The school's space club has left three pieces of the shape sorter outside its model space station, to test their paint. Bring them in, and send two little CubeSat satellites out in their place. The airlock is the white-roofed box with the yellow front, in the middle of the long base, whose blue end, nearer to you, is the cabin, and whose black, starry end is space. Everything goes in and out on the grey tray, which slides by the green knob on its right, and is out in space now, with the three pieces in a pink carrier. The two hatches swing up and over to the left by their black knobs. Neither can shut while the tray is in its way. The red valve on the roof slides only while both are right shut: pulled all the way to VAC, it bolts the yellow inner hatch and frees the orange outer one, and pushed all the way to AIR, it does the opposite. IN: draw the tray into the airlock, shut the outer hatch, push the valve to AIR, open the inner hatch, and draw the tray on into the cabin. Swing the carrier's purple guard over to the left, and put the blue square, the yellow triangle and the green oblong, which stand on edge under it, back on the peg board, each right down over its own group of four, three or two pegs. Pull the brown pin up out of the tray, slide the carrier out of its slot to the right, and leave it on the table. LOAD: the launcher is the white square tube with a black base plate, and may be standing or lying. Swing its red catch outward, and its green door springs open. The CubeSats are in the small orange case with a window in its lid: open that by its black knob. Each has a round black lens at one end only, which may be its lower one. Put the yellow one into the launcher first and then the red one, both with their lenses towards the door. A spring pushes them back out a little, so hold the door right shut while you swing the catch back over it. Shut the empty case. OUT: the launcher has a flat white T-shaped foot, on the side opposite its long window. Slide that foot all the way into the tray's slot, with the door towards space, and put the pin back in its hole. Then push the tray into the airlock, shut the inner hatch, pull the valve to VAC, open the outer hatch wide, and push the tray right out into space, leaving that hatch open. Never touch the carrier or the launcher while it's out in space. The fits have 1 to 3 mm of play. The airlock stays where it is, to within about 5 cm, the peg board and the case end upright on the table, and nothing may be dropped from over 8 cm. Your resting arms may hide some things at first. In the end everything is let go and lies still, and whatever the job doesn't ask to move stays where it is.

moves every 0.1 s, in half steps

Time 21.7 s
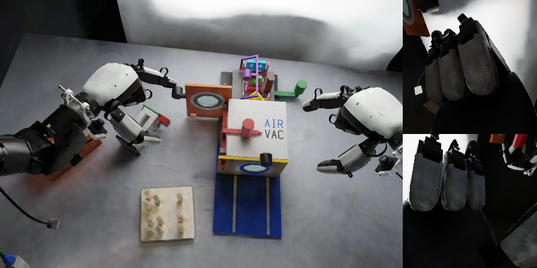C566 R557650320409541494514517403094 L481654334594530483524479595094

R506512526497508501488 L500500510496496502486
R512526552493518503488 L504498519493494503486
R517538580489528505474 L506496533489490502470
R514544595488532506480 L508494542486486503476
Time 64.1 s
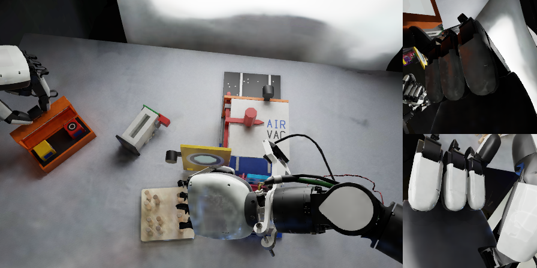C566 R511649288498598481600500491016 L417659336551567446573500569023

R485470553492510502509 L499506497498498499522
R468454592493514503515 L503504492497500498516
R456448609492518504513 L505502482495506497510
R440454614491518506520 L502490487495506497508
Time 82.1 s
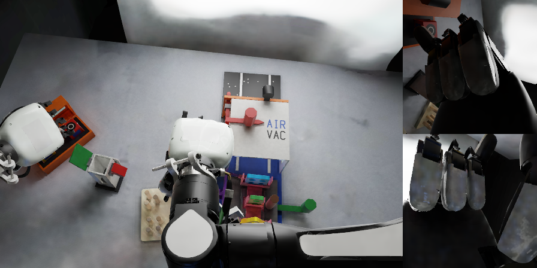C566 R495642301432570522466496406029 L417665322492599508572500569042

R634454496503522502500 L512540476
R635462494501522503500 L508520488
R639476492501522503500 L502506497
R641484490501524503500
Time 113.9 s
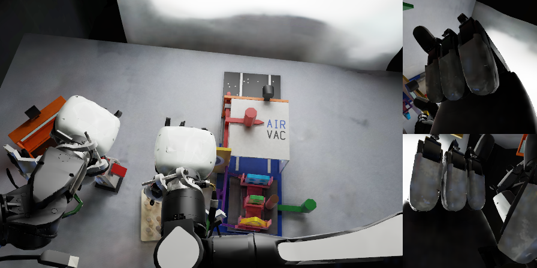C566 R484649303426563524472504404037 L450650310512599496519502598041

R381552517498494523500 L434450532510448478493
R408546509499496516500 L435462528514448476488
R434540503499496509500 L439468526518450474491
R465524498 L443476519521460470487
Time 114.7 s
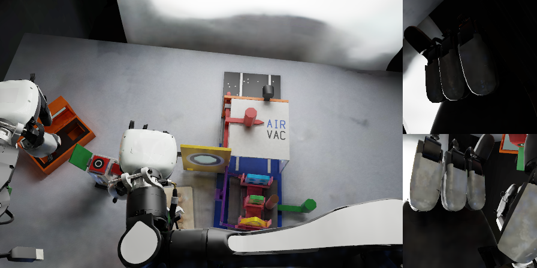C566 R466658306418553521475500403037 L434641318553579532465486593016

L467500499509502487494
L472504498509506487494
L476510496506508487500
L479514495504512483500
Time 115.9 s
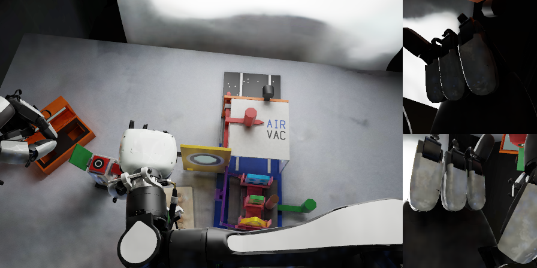C566 R466658306418553521475500403037 L434648316598519507492506599000

L525558478478522468500
L524548483484516474500
L518538488488510482500
L509520494494504491500
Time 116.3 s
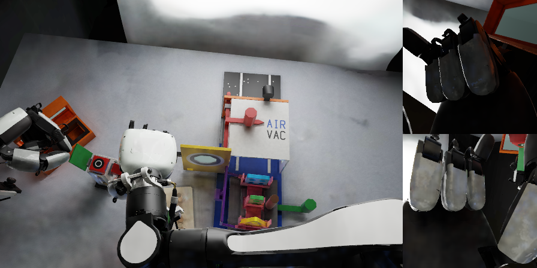C566 R466658306418553521475500403037 L438656313600502494506517598000

L504510498
hold
hold
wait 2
R492520502
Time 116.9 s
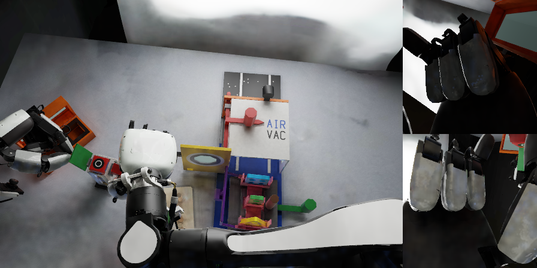C566 R466658307418552522475501403037 L438657313600500493506518598000

R482540505
R483544500
R483534496
R488516496
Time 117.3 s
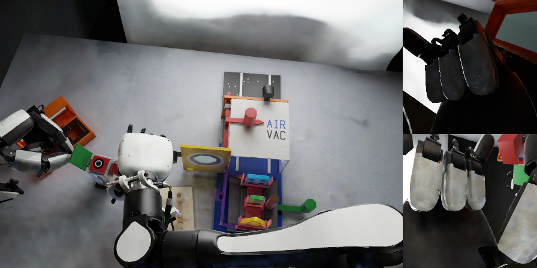C566 R463665307418553522474500403036 L438657313600500493506518598000

R493506500
R496502499498500499465
R498500499498500499465
R498500499499500502479
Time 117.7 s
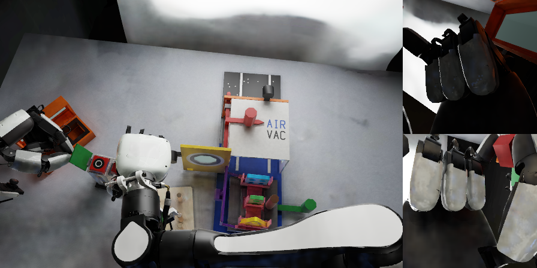C566 R463665307418553522474500403017 L438657313600500493506518598000

R498500499499500502487
R498500499500500500487
R498500499500500500487
L516500494
L531502490
L535492488497502501500
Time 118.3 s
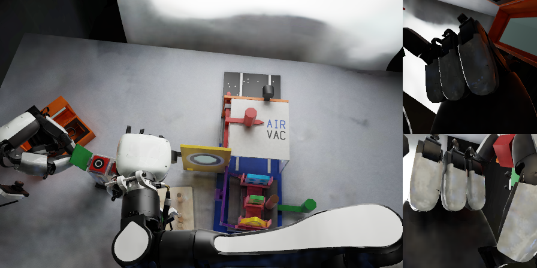C566 R463665307418553522474500403016 L442658312600500493506519598000

L533480491
L531478494
L533482494
L523488494
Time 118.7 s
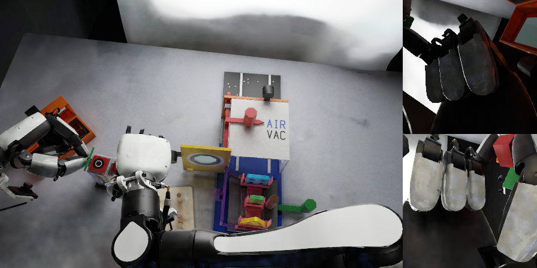C566 R463665307418553522474500403016 L447656310600501493507519598000

L521498495
L518504495
L519506494
L517506493
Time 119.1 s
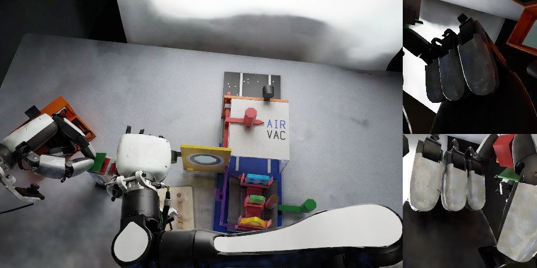C566 R463665307418553522474500403016 L450656310600501493507519598000

L513510495
L511512495
L508516496
L505512496
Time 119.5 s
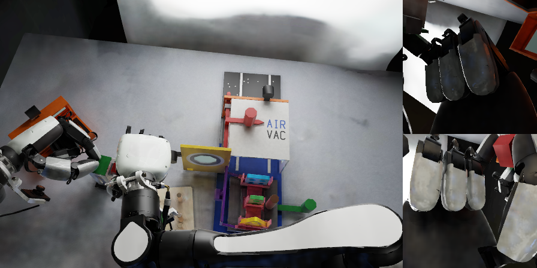C566 R463665307418553522474500403016 L452658310600500493507518598000

L502508497
L502506497
L502506497
L501506496
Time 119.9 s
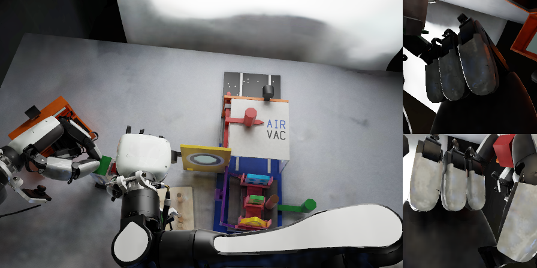C566 R463665307418553522474500403016 L452658310600500493507518598000

L499506497
L499504497
L499504497
L499504497
L499504497
L499504497
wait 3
R500498500496500488490 L501504498
R501494503494500474490 L501506498
R499492502493502468490 L498506499
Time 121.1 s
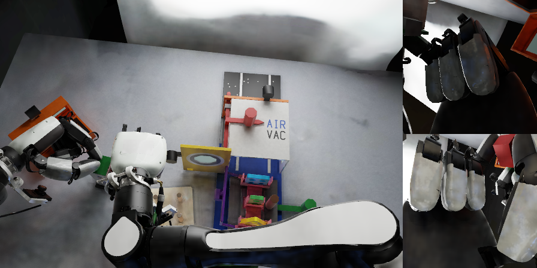C566 R463665307424562519475500403016 L452658310600500493507518598000

R494490501492502470490 L498504499
R494490501492502470490 L498504499
R493490503492502470490 L498504499
R493492503493502468490 L498504499
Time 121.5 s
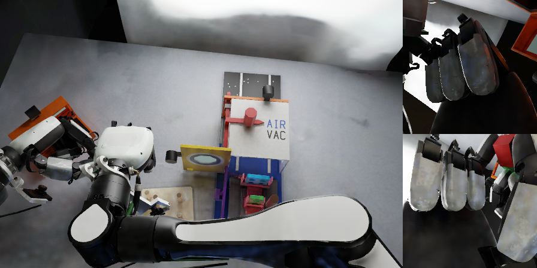C566 R463664307438577516475500403016 L453658310600500493507517598000

R492492502493502468490 L498504499
R493492500493502468490 L498504499
R492492502493502468490 L498504499
R492492502493502468490 L498504499
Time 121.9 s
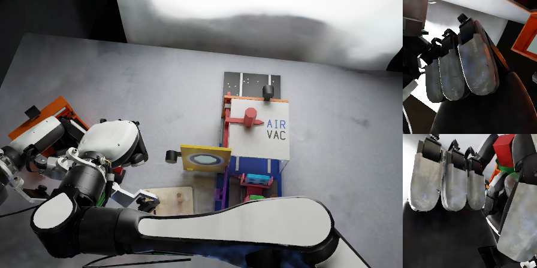C566 R462663308459591510476500403016 L453658310600500493507517598000

R492494502493504468490 L498504499
R490494500493504471490 L498504499
R488494499493502471490 L498504499
R491496499496502481490 L499504497
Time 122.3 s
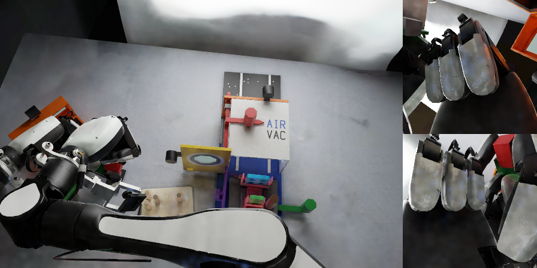C566 R462662308477597506475500403016 L452658310600500493507517598000

R494496498500502493490 L499504497
R497498498
hold
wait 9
R500500500500500500522 L499504497
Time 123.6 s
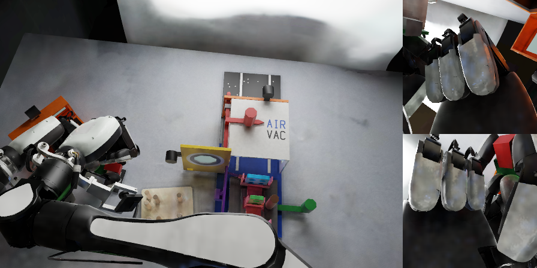C566 R462662308481598506474500403016 L452658310600500493507517598000

R500500500500500500522 L499504497
R500500500500500500517 L493484500
R502502501500500500511 L486464500
R498482503500500500508 L461456521511514515500
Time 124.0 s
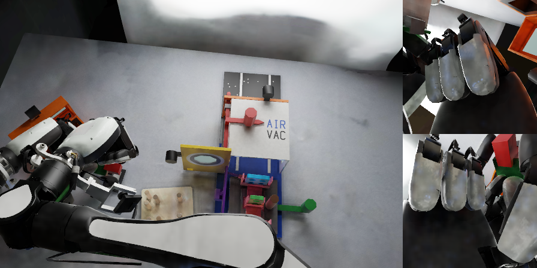C566 R461662307481598505474500403027 L451658308600502491508521597000

R493462503500500500506 L441452549527526528500
R526448498501484498507 L424452579538536536500
R559444495504468498507 L419452590542542541500
R604460487502456497508 L421458586542546541500
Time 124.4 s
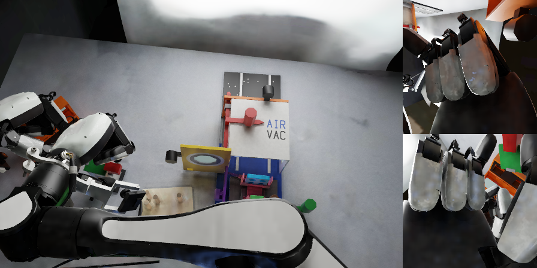C566 R462654305480598503487501401030 L438656316593527474524511597000

R637472488503452495507 L425460580539546539500
R655480483503448495509 L428462579539546539500
R666484479503444495508 L429466575537548538500
R672486473503440492509 L430466573536548539500
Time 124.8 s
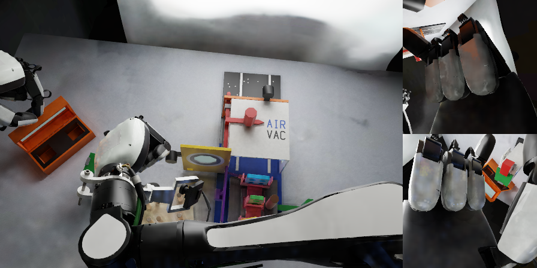C566 R482649301483598500523504403034 L419652332565565460552501585000

R679486470503438492508 L429466570536548539500
R684486467503434492510 L451470553527538528500
R692486462505432493509 L469476537516530519500
R697488461506430492509 L494482515508518506500
